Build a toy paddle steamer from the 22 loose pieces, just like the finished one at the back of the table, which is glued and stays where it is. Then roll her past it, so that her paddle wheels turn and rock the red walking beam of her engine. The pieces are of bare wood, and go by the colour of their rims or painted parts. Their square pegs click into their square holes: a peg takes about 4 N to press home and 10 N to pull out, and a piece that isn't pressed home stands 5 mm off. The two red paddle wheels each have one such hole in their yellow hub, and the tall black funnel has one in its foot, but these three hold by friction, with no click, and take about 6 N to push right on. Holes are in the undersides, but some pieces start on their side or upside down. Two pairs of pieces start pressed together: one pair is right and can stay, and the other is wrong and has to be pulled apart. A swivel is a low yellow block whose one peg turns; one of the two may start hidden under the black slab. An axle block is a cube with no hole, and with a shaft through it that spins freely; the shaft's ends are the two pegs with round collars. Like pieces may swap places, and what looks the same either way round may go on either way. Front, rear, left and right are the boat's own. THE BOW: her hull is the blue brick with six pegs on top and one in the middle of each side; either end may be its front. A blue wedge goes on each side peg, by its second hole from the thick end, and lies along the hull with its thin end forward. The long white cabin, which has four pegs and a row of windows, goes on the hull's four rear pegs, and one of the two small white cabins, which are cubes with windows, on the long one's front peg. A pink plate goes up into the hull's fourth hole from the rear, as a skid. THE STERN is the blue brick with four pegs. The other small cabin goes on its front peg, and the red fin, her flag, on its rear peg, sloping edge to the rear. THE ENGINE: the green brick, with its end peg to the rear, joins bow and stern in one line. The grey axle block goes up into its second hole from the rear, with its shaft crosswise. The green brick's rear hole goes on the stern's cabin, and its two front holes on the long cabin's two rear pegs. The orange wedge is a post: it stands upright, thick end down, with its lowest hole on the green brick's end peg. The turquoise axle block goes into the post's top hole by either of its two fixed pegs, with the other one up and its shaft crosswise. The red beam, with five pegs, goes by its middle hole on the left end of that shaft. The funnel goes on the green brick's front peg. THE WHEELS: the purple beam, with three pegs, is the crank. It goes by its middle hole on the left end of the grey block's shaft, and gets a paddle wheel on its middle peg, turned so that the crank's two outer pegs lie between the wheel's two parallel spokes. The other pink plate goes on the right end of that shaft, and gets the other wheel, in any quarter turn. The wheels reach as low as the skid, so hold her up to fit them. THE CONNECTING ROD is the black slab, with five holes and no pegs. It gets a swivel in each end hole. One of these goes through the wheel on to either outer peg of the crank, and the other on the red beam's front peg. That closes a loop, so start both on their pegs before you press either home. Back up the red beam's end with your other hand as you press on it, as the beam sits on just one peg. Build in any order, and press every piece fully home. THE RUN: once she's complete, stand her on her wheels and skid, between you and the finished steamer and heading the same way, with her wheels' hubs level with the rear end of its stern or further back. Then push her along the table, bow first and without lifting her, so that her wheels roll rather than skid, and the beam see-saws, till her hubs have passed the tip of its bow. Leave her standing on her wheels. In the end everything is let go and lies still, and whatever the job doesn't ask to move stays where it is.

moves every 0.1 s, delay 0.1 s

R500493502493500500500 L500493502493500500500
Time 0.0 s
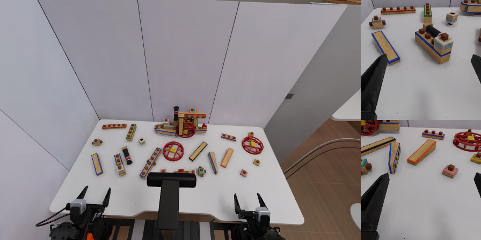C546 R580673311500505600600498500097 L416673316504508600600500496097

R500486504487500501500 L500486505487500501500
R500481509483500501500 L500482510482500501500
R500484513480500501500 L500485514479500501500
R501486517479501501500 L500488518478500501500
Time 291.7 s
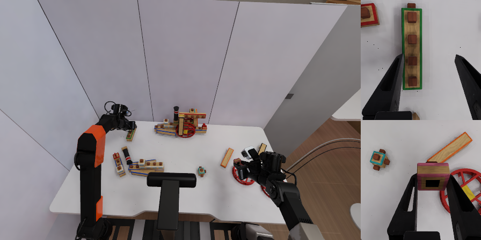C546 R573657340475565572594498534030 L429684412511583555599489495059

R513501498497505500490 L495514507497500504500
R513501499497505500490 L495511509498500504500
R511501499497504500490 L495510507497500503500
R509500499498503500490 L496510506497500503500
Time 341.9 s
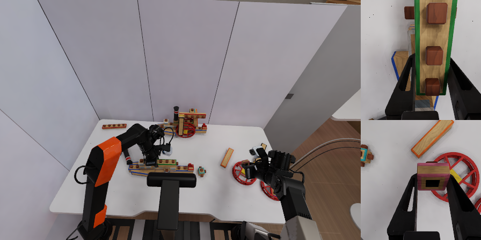C546 R581658338484571569597500523031 L477682348524597496502495400032

L497498504
L497498504
L497498504
L498498502
L499498501
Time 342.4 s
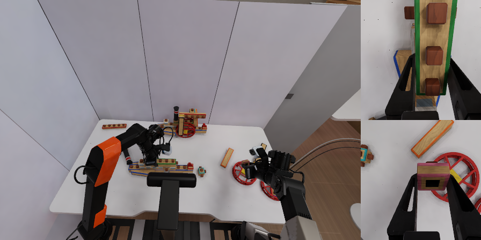C546 R581658338484571569597500523031 L477682349524597497503496400032

L500498500
L500498500
hold
L500495500
L500491500
L500489503502500499490
L500490506504500497490
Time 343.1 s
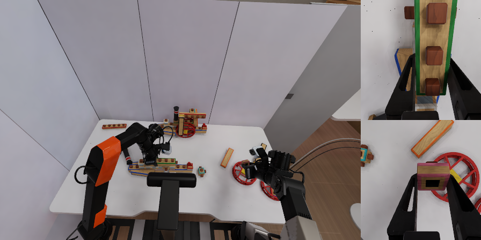C546 R581658338484571569597500523031 L476681349523597497503497400032

L501495504503500497490
L501497501
L502498500
L502498500
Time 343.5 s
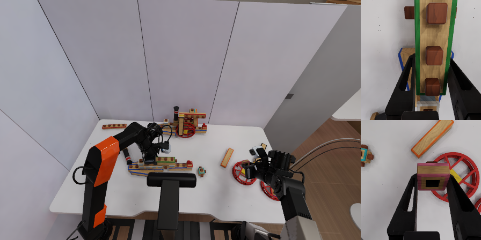C546 R581658338484571569597500523031 L476680350524597500504499400032

L502497500
L502497500
L502497500
L502497500
L502497500
L501498499
hold
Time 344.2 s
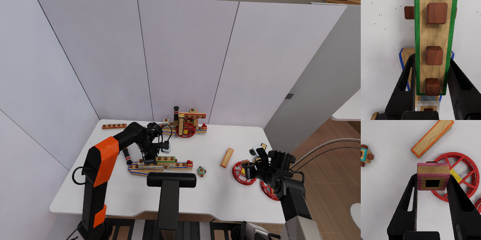C546 R581658338484571569597500523031 L476680350525597500503499400032

hold
hold
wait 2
L500503500
L499505500
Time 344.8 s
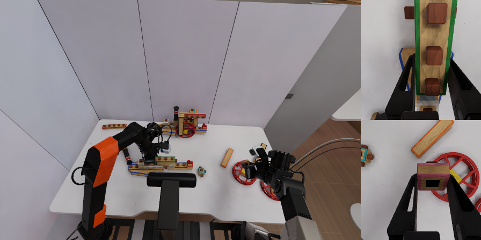C546 R581658338484571569597500523031 L476680350525597500503499400032

L499505500
L499503500
L500503501
L499504500
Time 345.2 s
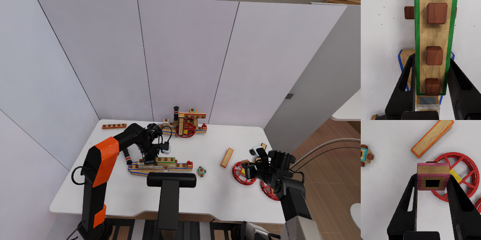C546 R581658338484571569597500523031 L476681350525597500503499400032

L499505500
L499505500
L499503500
L499502500
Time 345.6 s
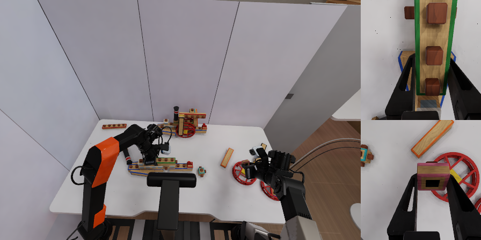C546 R581658338484571569597500523031 L476682350526597501503500400032

L499502500
L499502500
L499502500
L499502500
L499502500
hold
L498502500
L497502500
L497503500
L498502500
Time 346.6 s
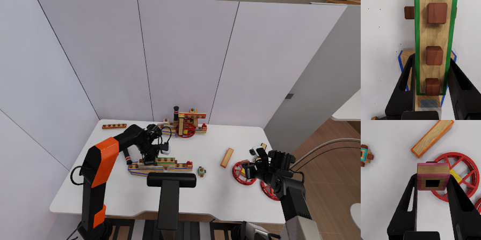C546 R581658338484571569597500523031 L476683350526597500503499400032

L499502500
L499503500
L499502500
hold
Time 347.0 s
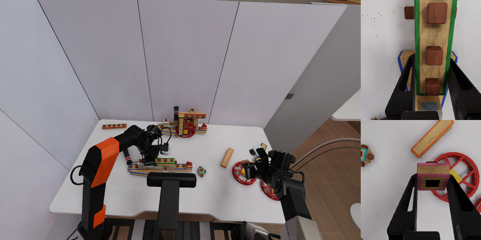C546 R581658338484571569597500523031 L476684350526597501503500400032

hold
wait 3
L498504499
L498507498499499501490
L497509498498499502490
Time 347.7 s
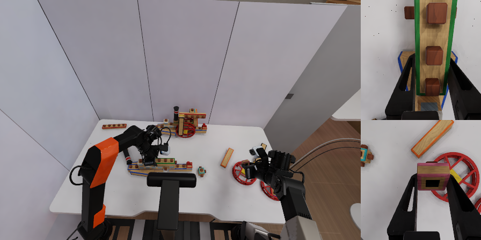C546 R581658338484571569597500523031 L476684350527596501503500400032

L496511497497500503490
L496513497497500504490
L495516496496500505490
L494517496496500505490
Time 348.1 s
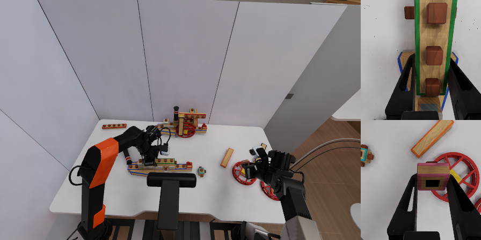C546 R581658338484571569597500523031 L476684350527596501503500400032

L494519495496500506490
L494517495496500505490
L494517495495500505490
L494517495495499506490
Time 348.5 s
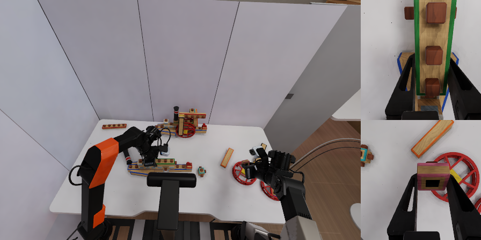C546 R581658338484571569597500523031 L476685350527596501503501400032

L494517495495499506490
L494517495495500506490
L494517495495500506490
L496512497496500504490
L498507498497500503490
L499502500498500502490
L501498501500500501490
L501498500
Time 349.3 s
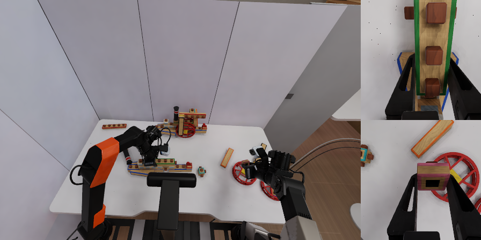C546 R581658338484571569597500523031 L475685350527596500503500400032

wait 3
L500500500
L499501500
L499501500500500500522
L500501501500500500522
L500501500500500500519
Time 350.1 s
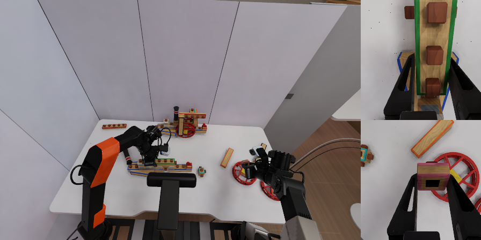C546 R581658338484571569597500523031 L475685351526597501503500400041

hold
hold
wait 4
L498489500
L495479500
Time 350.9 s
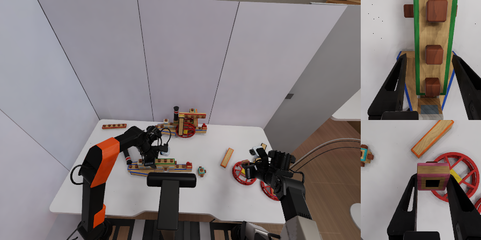C546 R581658338484571569597500523031 L475685350525597500503499400052

L496465501501500495500
L496457501503501490500
L496454501505503485487
L496454499506504483487
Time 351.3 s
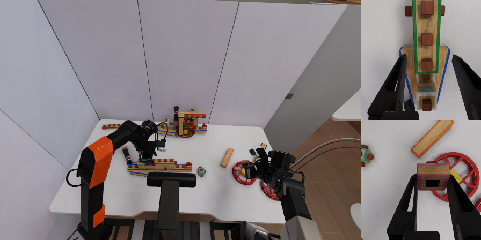C546 R581658338484571569597500523031 L474673350534594499500499400050

L489453493506503484492
L483452489507503485500
L476475489504500496500
L472499490501496508500
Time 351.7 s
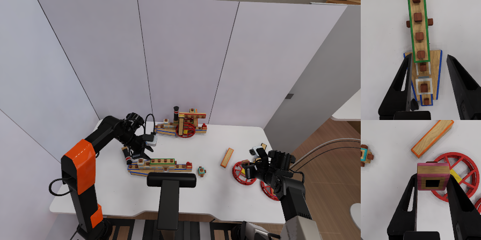C546 R581658338484571569597500523031 L470657346552585503495507400040

L479519495497495516500
L488526500496495517500
L496530504496496517500
L500532505495497518500
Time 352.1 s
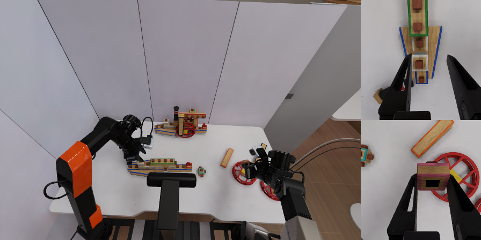C546 R581658338484571569597500523031 L462665346531595504502504400040

L502530506495498517500
L504527506496500515500
L503522506497500512500
L503519504498500509500
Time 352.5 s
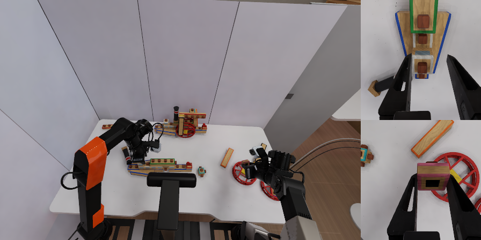C546 R581658338484571569597500523031 L462673348513599501504501400040

L502515503498500507500
L502512502499500505500
L502510502499500504500
L502509501499500503500
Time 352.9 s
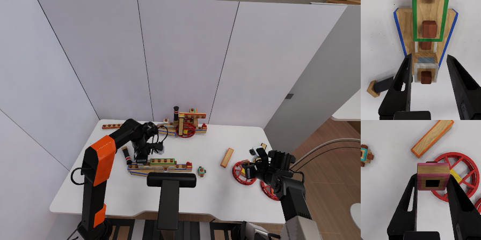C546 R581658338484571569597500523031 L463678349504600499505499400040

L502509501499500503500
L501509502500500504500
L501507502500500503500
L502504501
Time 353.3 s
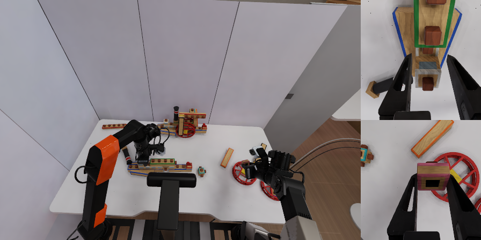C546 R581658338484571569597500523031 L463681350500600499505499400040

L501502500
hold
hold
hold
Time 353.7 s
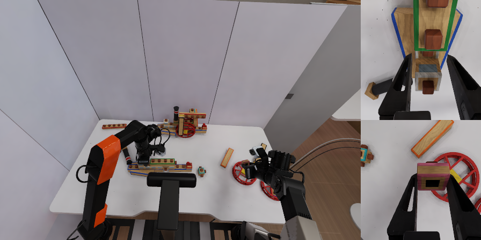C546 R581658338484571569597500523031 L463682350500600498505498400040

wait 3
L501509501
L501516502501501499500
L500515500
L498512499
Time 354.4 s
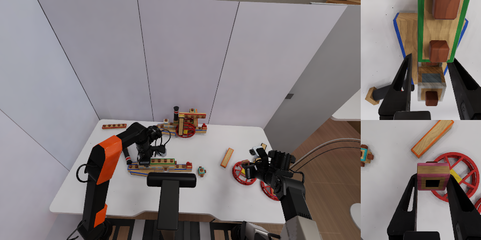C546 R581658338484571569597500523031 L463687350500600499505499400040

L499509500
L499506499
L499506500
L499506500
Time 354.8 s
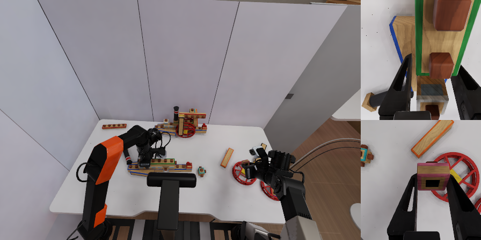C546 R581658338484571569597500523031 L464689350500600499505499400040

L499507500
L498505500
L498505500
L499506500
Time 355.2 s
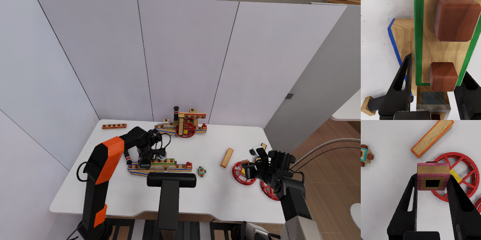C546 R581658338484571569597500523031 L464692350500600499505499400040

L499505500499500500460
L499502500499500500460
L499500500500500500469
L499500500500500501469
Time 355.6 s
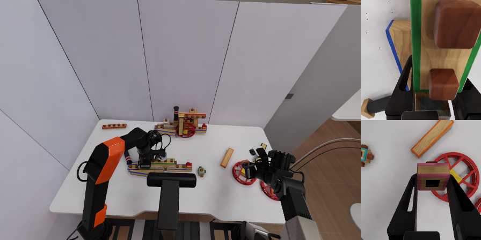C546 R581658338484571569597500523031 L464693350500600499505499400032

L499500500500500500469
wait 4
L501489500500499499490
L502477501500497498490
L508474502502491492490
L514476505505487486490
L515480506506486484490
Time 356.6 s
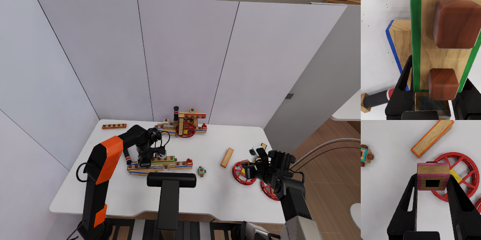C546 R581658338484571569597500523031 L465688350504600498512497401032

L515482505505485484490
L516484505504485483490
L516484504504486482490
L515484504503487482490
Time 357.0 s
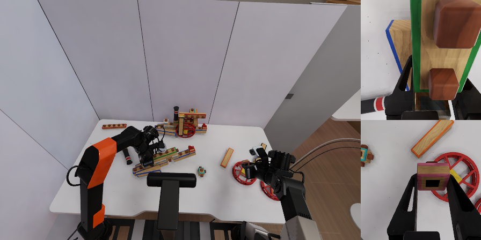C546 R581658338484571569597500523031 L471685351525597504534495406032

L515482505503487482490
L517482506502488482490
L518482505502488481490
L518482505501489480490
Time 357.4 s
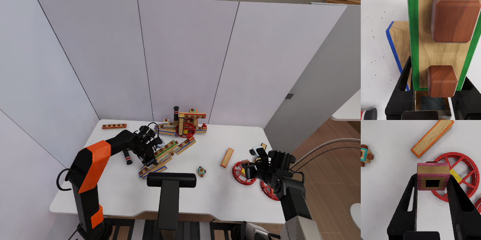C546 R581658338484571569597500523031 L476683352541591508548486413032

L518481505500490480490
R490502502504493501490 L519481505499491480490
R481504504507486502490 L518481506500491480490
R476506504508483502490 L518480506499492479490
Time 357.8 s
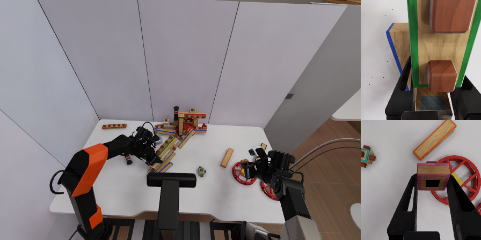C546 R578659340477568570595500531030 L483680353562578512556467424032

R476505504509483502490 L519479505498493479490
R475505503509483502490 L519479506498495479490
R476506503509483502490 L520479506498496479490
R475506503509483502490 L520479507497496479490
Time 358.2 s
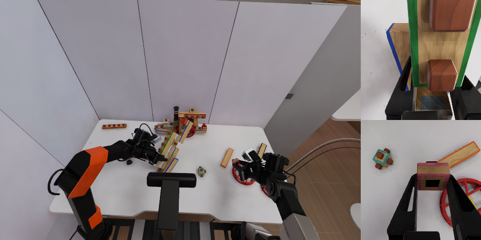C546 R570660341461559571586498550030 L489677354576563513553449432032

R476506504508484502490 L520479506496498479490
R476507504508483502490 L521480506495500479490
R476508504508483502490 L521481506494501480490
R476509504508484503490 L521481506494503481490
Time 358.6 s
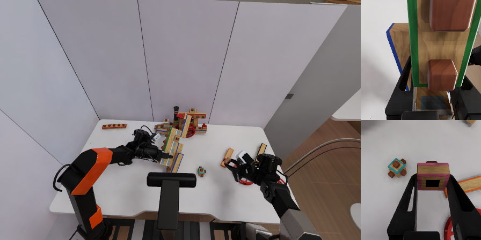C546 R559662343441547566571490570030 L497671355591540509538426444032

R476508504508483503490 L522481505494504481490
R476509504508483502490 L523481504494506482490
R476509505508484502490 L523482503494508483490
R476510504508484503490 L521485501495509486490
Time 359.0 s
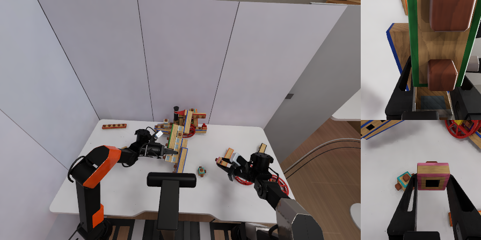C546 R550663344426536556554481582030 L504667357598520500518412455032

R476510504508483503490 L520486502496509488490
R476511504508483503490 L513489501500506492490
R476511505507484503490 L507491500504503496490
R476511504507484503490 L503490499504502497490
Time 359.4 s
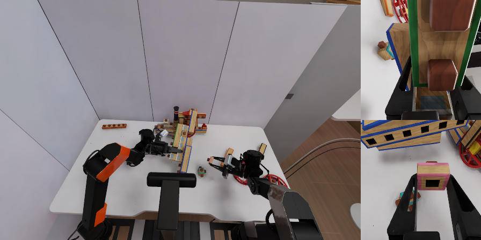C546 R540664346413526542535470589030 L509667357599511493508408461032

R476511504507484504490 L502486498504501497490
R476511504507485503490 L502486499505501497490
R479512504505487502490 L502486499505501497490
R483510503503490502490 L502487499504501497490
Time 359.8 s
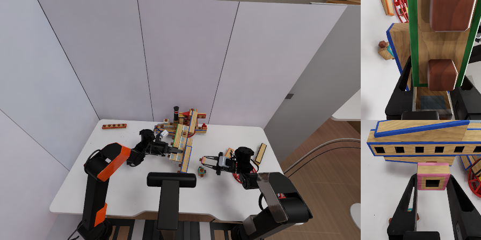C546 R531667346405518526518461590030 L509665357599510493507409460032

R486506503502494502490 L501491498503501498490
R488504502502496501490 L500496499
R490503501501497501490
R491503500501497501490
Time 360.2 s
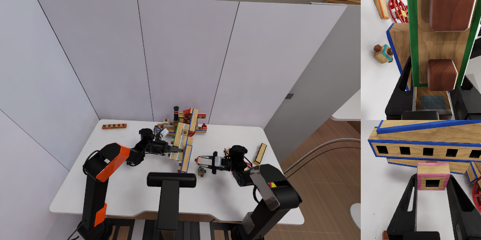C546 R527668347403515521513458590030 L509663357599509492505410458032

R493502500
R493502501
R493501502
R493501502
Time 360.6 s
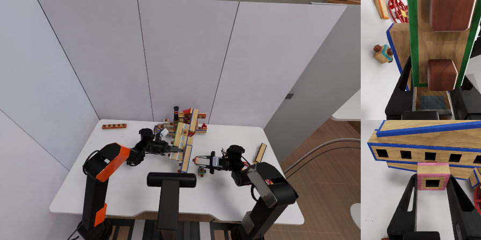C546 R524668347403514519511457590030 L509663357599509492505410457032

R496501501
hold
hold
hold
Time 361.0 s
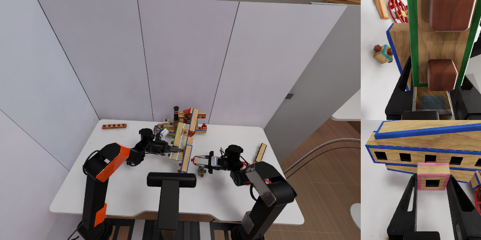C546 R523668348403514519511457590030 L509663357599509492505410457032

R500500500499502501490
R501500499500505502490
R501501497501506502490
R501502497500506503490
R498502498499503502490
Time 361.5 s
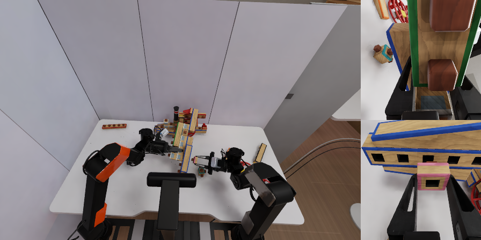C546 R524668348404512525518457588030 L509663357599509492505410457032

R495503500
R494502501
R496501501
hold
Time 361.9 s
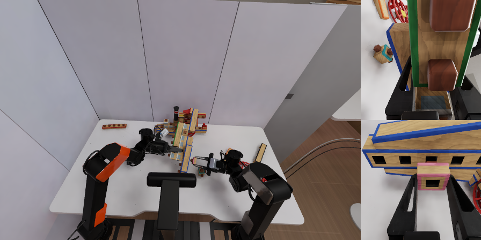C546 R522669347404511527520458589030 L509663357599509492505410457032

hold
hold
hold
hold
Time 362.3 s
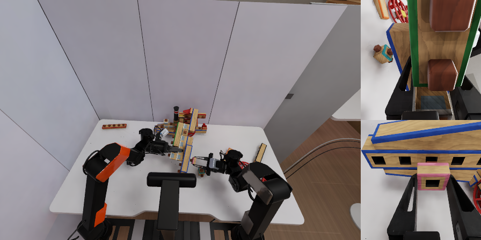C546 R522669347404511527520458589030 L509663357599509492505410457032

hold
hold
R499500500
R497500501
R497500501
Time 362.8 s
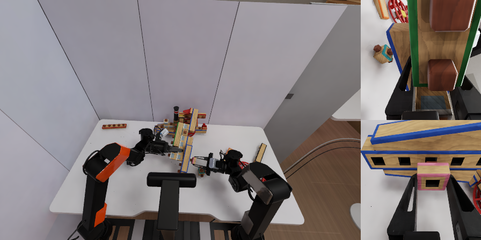C546 R521669348404511527520458589030 L509663357599509492505410457032

R497500501
R497500501
R495499501
R494499501
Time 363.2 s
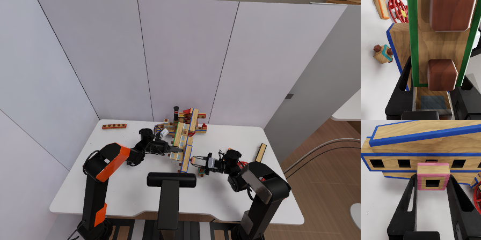C546 R520669348404511527520458589030 L509663357599509492505410457032

R494499501
R497499500
hold
hold
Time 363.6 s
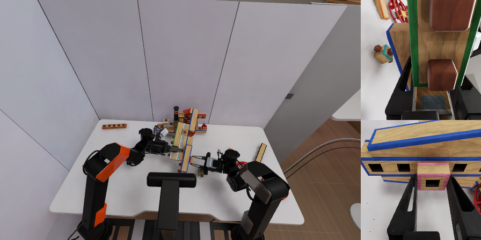C546 R519669348404511527520458588030 L509663357599509492505410457032

hold
R496499499 L502501498
R493498499 L504502497500501500490
R490497499501498501490 L505504496
R490497498502497501490 L506504495500502500490
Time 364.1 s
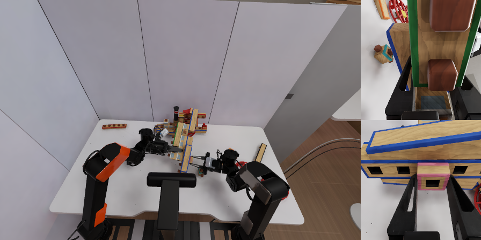C546 R518669348405511528521458589030 L509663357599509492505410457032

R492497499502498501490 L506504495
R493496498502498501490 L507503494
R494496497502498501490 L508503494
R494495497502498501490 L508503493
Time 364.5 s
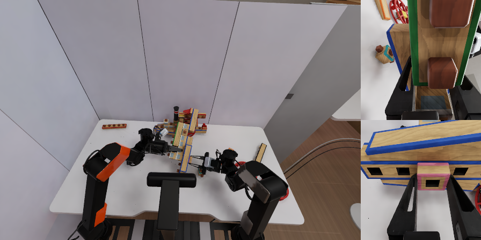C546 R517669349405511528521459589030 L509664358599509492505410457032

R494496497502497501490 L508503493
R494496497502497501490 L508503493
R494496496502497501490 L508503493
R497497497 L506503494
R500498497501498500490 L504502495
R502499497 L501502496499501500490
R505500498500500500490 L499501497
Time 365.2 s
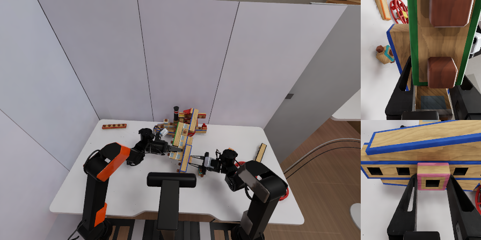C546 R517669349405511528521459589030 L509664358599509492505410457032

R504500499 L499501498
R502499499
R502499500
R502499500
